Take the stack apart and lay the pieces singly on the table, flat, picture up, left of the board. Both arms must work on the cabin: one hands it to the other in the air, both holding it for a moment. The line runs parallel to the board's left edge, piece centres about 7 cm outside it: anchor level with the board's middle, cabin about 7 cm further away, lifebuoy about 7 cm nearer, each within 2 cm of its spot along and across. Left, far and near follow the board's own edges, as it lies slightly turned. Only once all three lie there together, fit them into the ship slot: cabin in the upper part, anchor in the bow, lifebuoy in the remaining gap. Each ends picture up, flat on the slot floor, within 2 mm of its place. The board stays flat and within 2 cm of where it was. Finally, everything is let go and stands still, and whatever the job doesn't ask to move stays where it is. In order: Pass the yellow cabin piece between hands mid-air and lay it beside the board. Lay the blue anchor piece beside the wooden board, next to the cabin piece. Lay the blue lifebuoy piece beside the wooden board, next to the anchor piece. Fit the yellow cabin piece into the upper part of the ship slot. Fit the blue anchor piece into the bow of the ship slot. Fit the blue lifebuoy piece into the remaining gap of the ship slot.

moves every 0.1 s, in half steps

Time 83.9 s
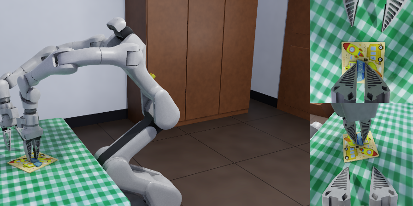C518 R317708683529591470429499429088e351607765 L343713658496600496556506583029e400571639 E500536

L503504490e497494510
hold
hold
hold
L504502502
hold
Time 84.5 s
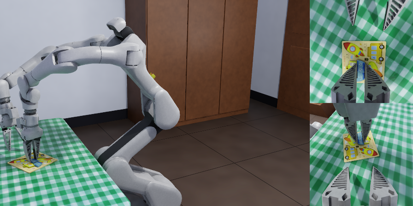C518 R317708683529591470429499429088e351607765 L343713657495600496556506582029e400570639 E500536

hold
hold
hold
L500502500500502500514
hold
L496500498500500500496
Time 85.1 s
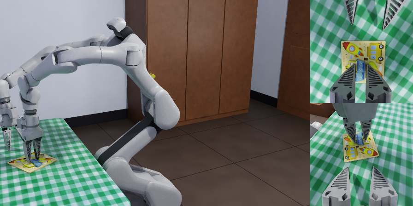C518 R317708683529591470429499429088e351607765 L344713658496600496557505582038e400570639 E500536

L496500498500500500494
L497500496500500500494
hold
hold
hold
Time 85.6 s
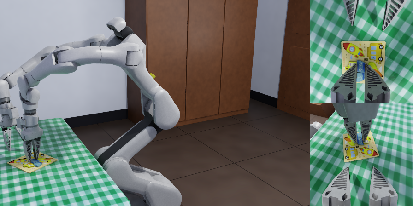C518 R317708683529591470429499429088e351607765 L343713658496600496557505582030e400570640 E500536

hold
hold
L501500498498500499504
hold
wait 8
L500494500
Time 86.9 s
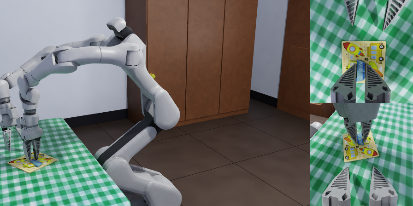C518 R317708683529591470429499429088e351607765 L343713657496600496557506582033e400570640 E500536

L500488500
L500468500
L500454500
L515448487501500503517
L532452476501500503517
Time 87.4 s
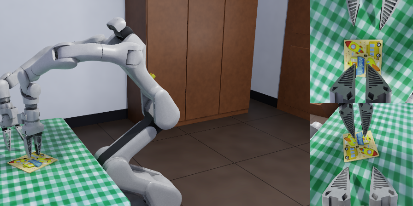C518 R317708683529591470429499429088e351607765 L346706656496600495557506582040e401565637 E500536

L541460467502500501526
L544466466502500501519
L538474467501500503521
L533480474501500503513
L520486483502500501510e517476484
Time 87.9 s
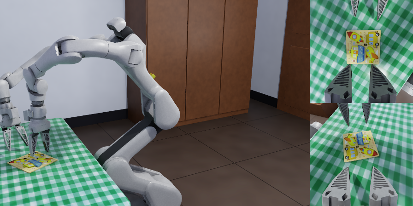C518 R317708683529591470429499429088e351607765 L357699648496600496557506582076e409556624 E500536

L512490490500500500505e509482495
L500490500
L498494504
L496496503
L496496503
L496496503
L496496503
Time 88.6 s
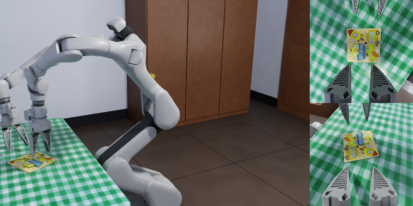C518 R317708683529591470429499429088e351607765 L358698647496600495557506582079e410555624 E500536

L498498504
hold
hold
hold
hold
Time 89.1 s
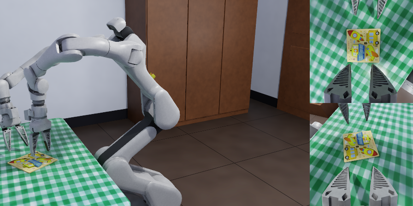C518 R317708683529591470429499429088e351607765 L358698647496600496557506582079e410554624 E500536

hold
hold
hold
hold
hold
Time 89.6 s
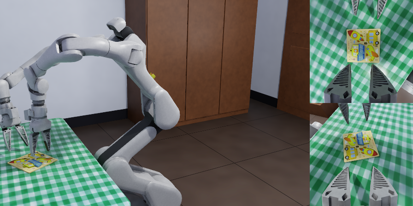C518 R317708683529591470429499429088e351607765 L358698647496600496557506582079e410554624 E500536

hold
hold
hold
hold
hold
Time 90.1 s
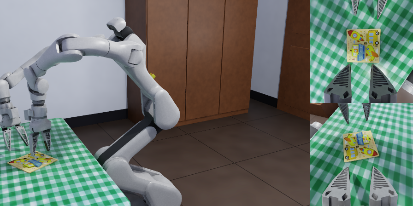C518 R317708683529591470429499429088e351607765 L358698647496600496557506582079e410554624 E500536

done
